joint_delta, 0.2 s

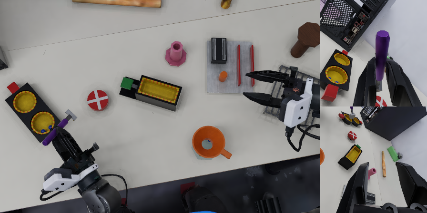R joints -16 -64 -10 8 35 -29 71, 287 -183 224, 45 86 -24, 68 -15 72, 33. L joints -3 35 -38 -15 -37 -51 56, 288 210 138, 90 41 13, 23 -72 65, 13. Camera 77 36 958, 26 -5 -96, -20 -98 0

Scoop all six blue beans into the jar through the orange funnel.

R500500500500500500500501 L442447564477497626682487
